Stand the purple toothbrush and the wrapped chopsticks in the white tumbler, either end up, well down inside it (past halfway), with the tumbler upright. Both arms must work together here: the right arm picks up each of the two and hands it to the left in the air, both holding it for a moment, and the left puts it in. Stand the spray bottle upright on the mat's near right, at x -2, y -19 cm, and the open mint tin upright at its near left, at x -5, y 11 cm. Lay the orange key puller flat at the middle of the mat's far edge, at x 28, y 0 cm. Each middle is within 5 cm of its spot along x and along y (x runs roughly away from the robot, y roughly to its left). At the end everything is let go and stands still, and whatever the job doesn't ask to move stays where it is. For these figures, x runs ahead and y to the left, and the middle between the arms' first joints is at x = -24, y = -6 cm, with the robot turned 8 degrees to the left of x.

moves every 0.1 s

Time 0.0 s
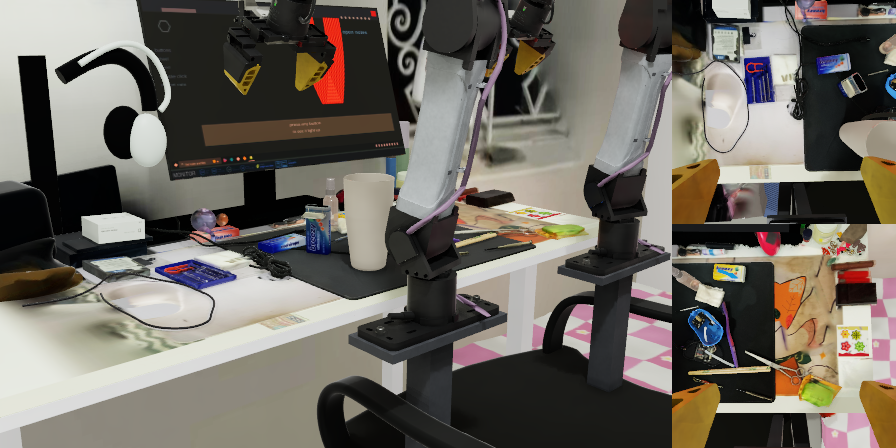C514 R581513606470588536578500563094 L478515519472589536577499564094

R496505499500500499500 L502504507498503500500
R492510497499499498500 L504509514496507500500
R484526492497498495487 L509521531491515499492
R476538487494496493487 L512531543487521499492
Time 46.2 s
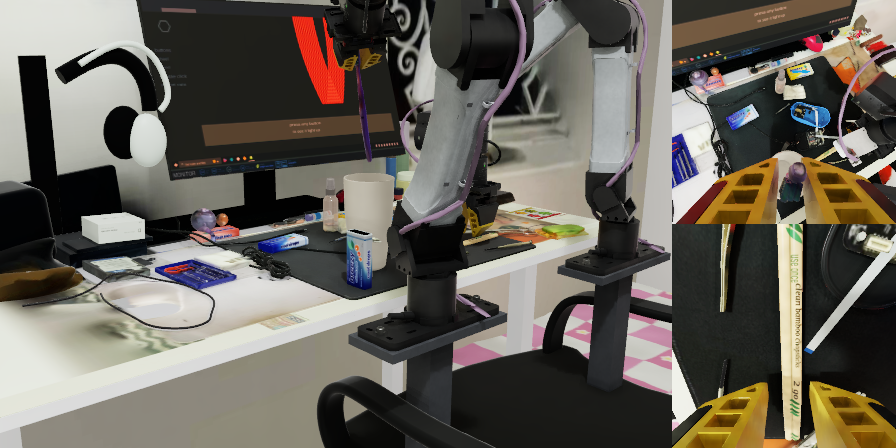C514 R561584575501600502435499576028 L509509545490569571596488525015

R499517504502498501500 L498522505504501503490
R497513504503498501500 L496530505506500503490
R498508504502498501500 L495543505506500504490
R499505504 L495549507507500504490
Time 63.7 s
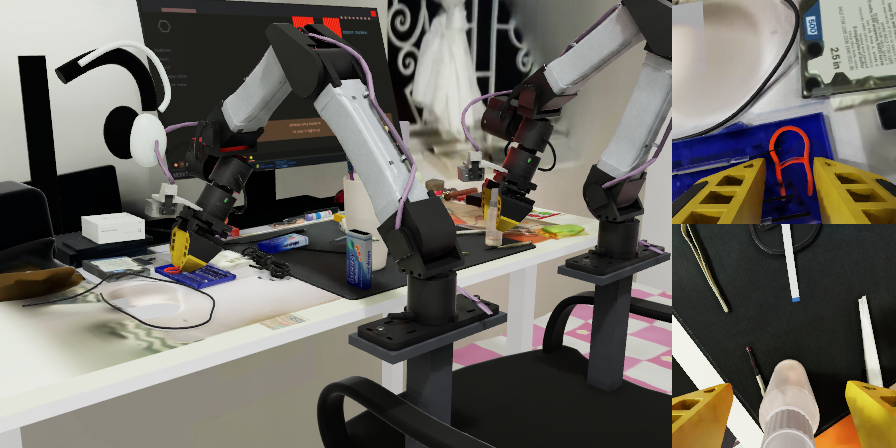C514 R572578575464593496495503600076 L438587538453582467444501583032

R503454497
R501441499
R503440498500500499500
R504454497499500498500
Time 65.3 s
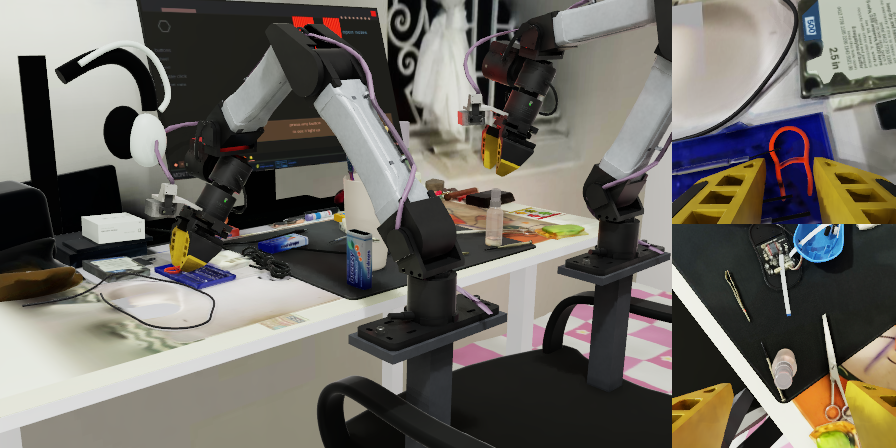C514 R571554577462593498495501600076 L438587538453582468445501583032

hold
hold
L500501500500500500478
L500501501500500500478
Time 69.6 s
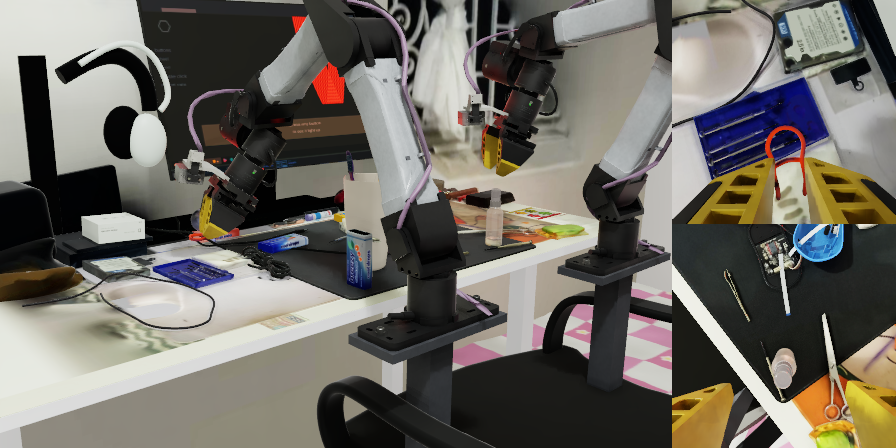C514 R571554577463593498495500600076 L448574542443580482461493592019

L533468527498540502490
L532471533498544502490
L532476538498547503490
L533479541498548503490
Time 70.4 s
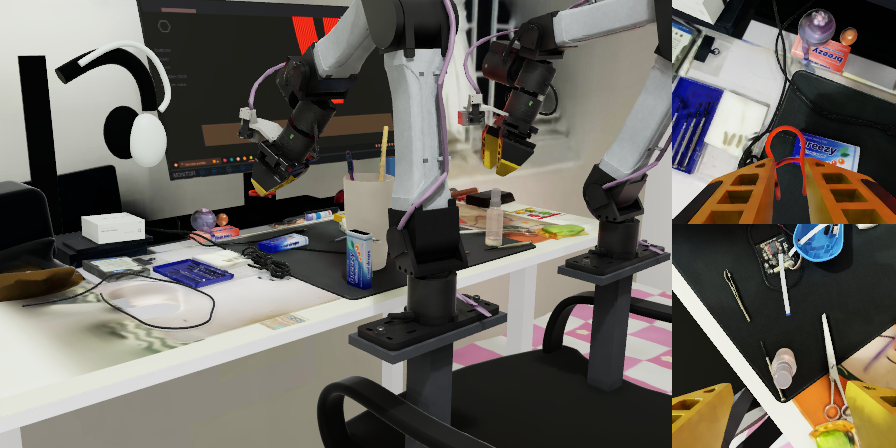C514 R571554577463593498495500600076 L472561562450580534552497586019

L536497551501550504490
L537500552502550504490
L535507551502550503490
L535513552501551503490
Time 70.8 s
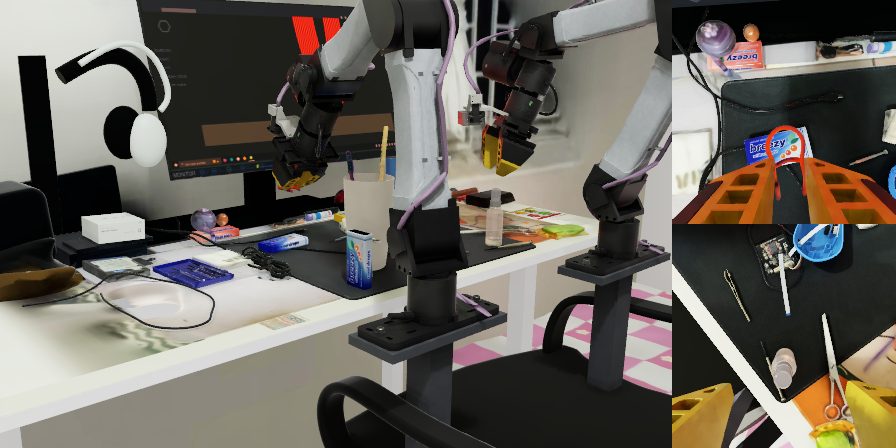C514 R571554577463593498495500600076 L482562573468580552585499553019

L533519552501551503490
L532517554502551503490
L530519552504550503490
L528522550504549502490
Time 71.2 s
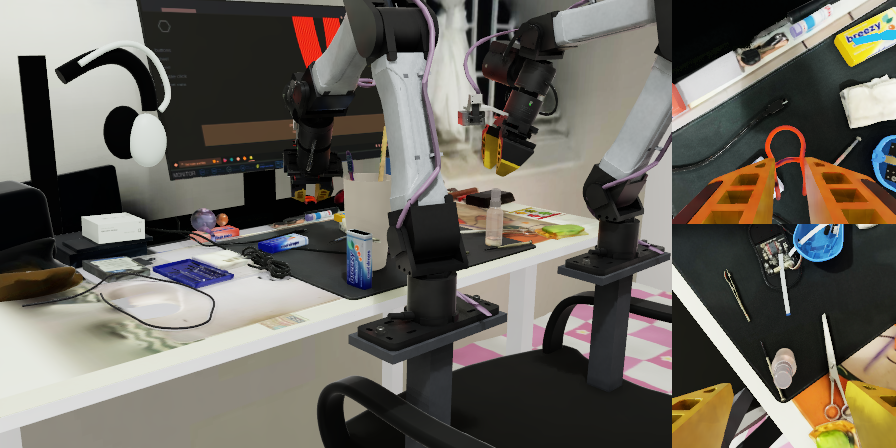C514 R571554577463593498495500600076 L489570586494581558600501509019

L524525543503543501490
L521526539502537500490
L514521528502525500490
L508515521502516499490
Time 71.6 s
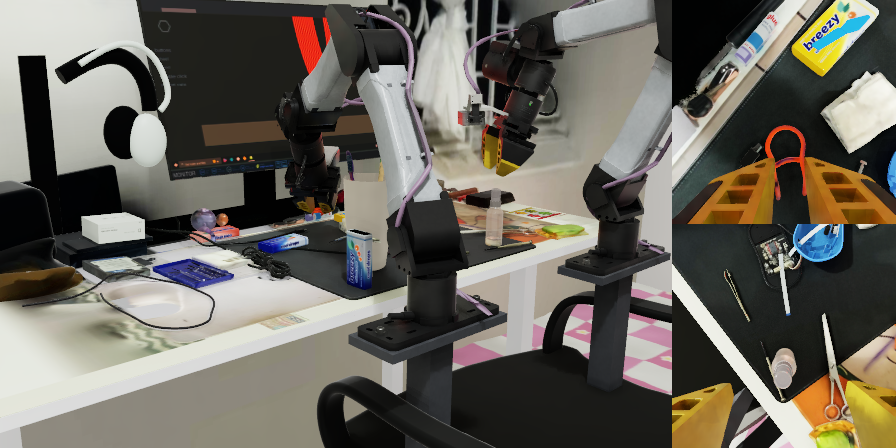C514 R571554577463593498495500600076 L493578596511581558597503478019

L505508512502509498490
L504504510502505498490
L504503508502503498490
L503503507502503497490
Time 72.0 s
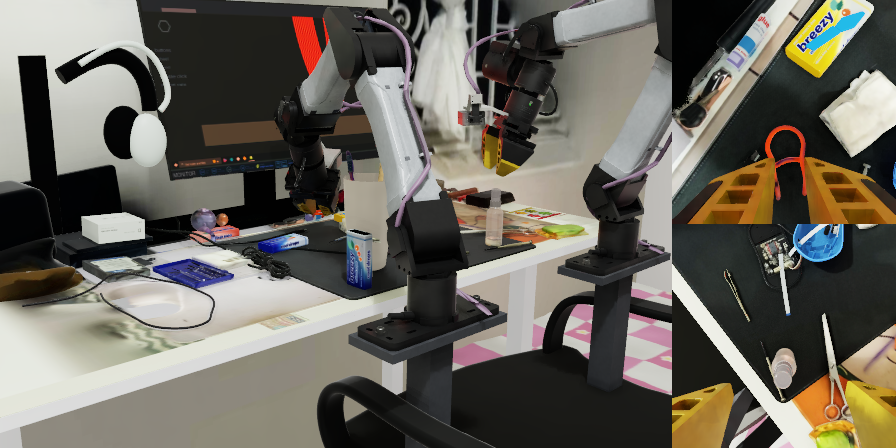C514 R571554577463593498495500600076 L493578597513581557596504474019

L503503507502502497490
L503503507502502497490
L503503506501502498490
L501501505
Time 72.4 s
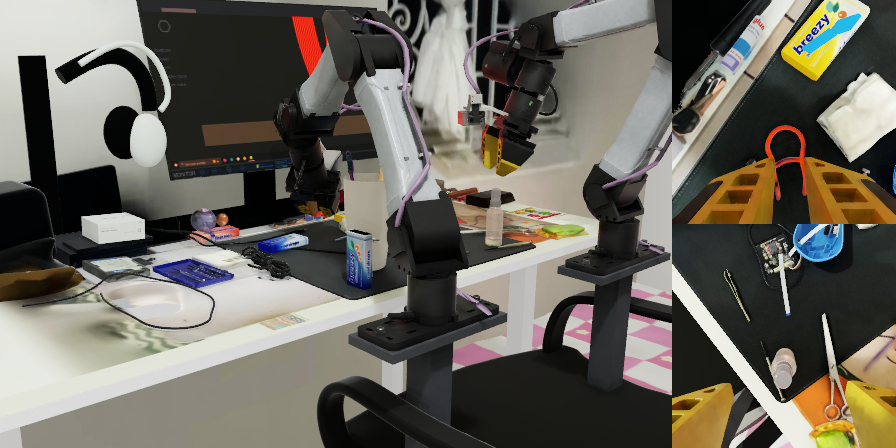C514 R571554577463593498495500600076 L494579598515580558596502472019

L500499503
L500499502
hold
hold
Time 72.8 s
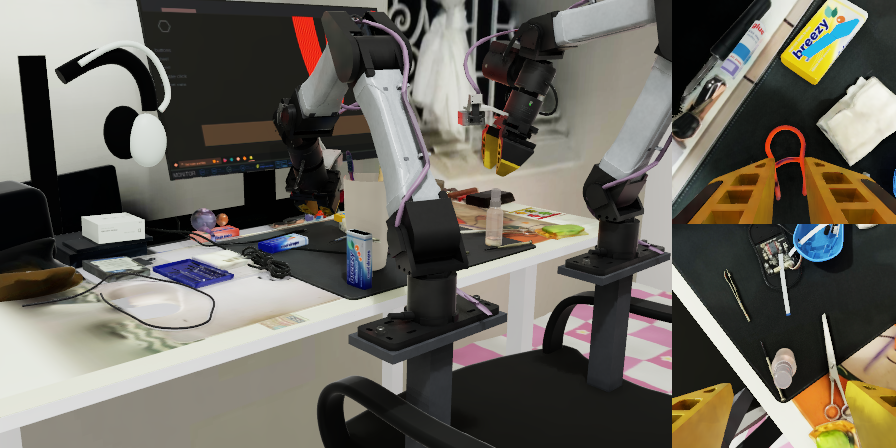C514 R571554577463593498495500600076 L494579599516580558596501472019

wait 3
L499503503
L499505507
L499511512
L499515515
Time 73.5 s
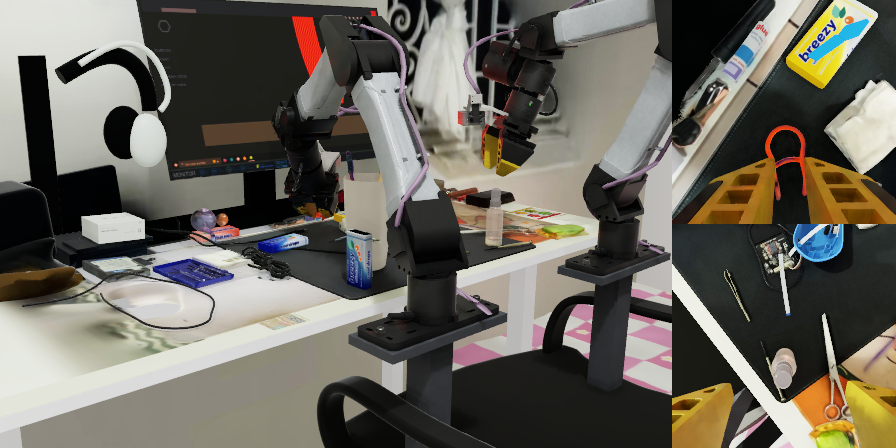C514 R571554577463593498495500600076 L493581601516580558596501472019

L500516515
L501514515
L501508511
L500504508
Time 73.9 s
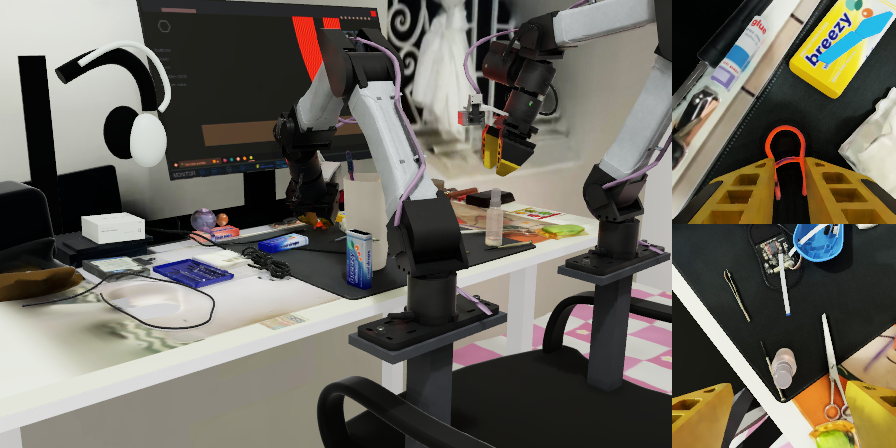C514 R571554577463593498495500600076 L493586605517580557595501470019

L499500504
L499500503
L499500502500498500518
L499501502500498500518
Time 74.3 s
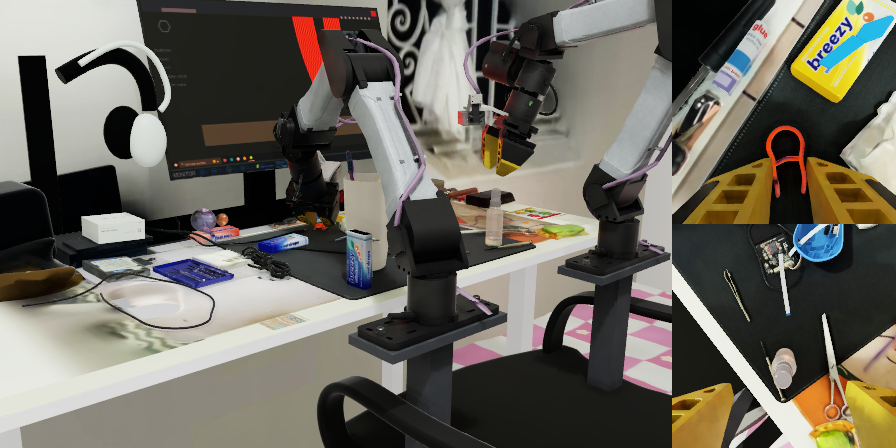C514 R571554577463593498495500600076 L493586605517580558595502470029

L500501501500498500514
hold
L497497494
L495494488499497500500
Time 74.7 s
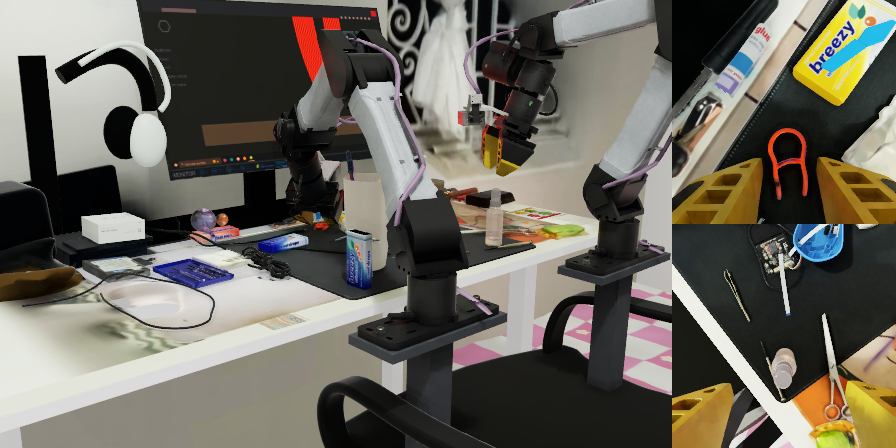C514 R571554577463593498495500600076 L493586606517579558596501471036

L497481473497495500500
L501466460495493499500
L502441449494488500500
L500424444493484500500
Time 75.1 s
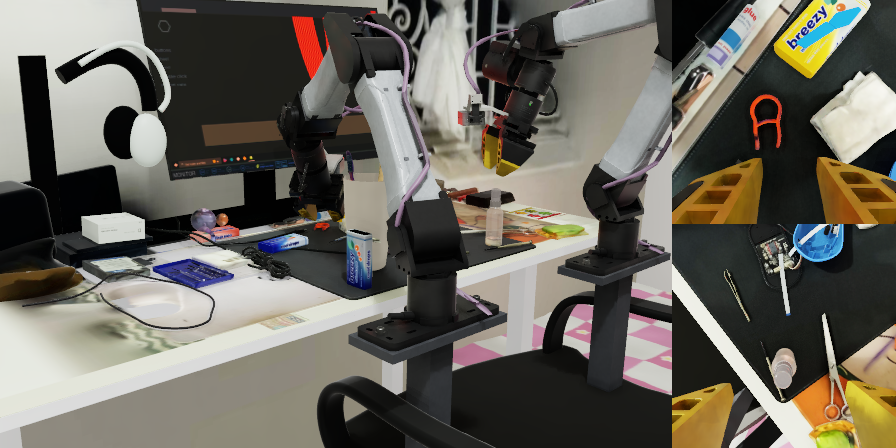C514 R571554577463593498495500600076 L496582598516582555597498475036

L504415444491480500500
L509417443489478499500
L511426446487479499500
L510429452488480499500
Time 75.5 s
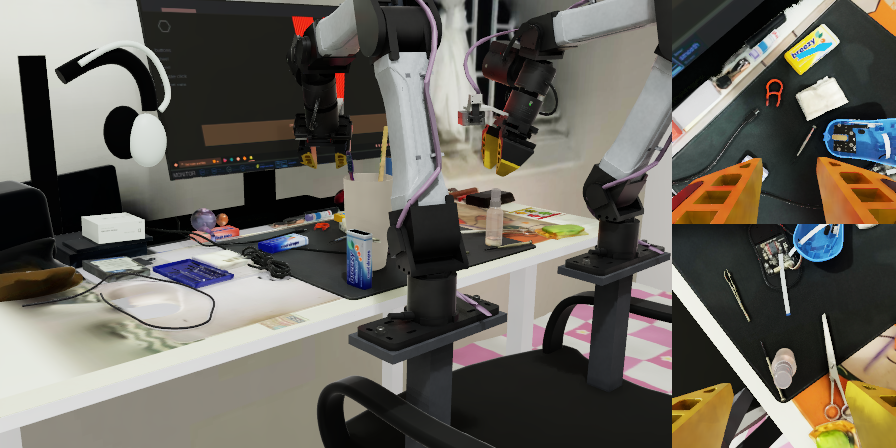C514 R571554577463593498495500600076 L497551584504584554600498495036

L508442465492485500500
L505455473495489500500
L503477478495493500500
L502489482496495500500
